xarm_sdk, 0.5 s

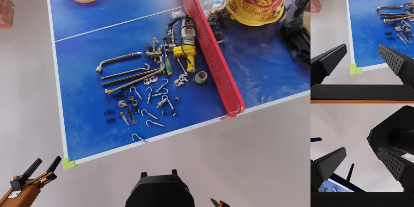R 289 -215 93, 1 1 -100, -83 56 0, 72. L 534 384 147, 71 0 -71, 2 -100 2, 72. Base. Camera 594 -70 651, 23 3 -97, -10 -99 -5
right.set_servo_cartesian([288.9, -214.5, 92.9, -179.8, 0.5, -124.0])
right.set_gripper_position(845)
left.set_servo_cartesian([534.2, 384.4, 146.9, 178.0, -44.9, 2.6])
left.set_gripper_position(845)
base.move(0.0, 0.0, 0.0)

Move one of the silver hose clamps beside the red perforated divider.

right.set_servo_cartesian([288.9, -214.7, 92.8, -179.8, 0.5, -124.0])
left.set_servo_cartesian([534.2, 384.4, 147.0, 178.0, -44.9, 2.6])
base.move(25.5, 2.1, 0.7)
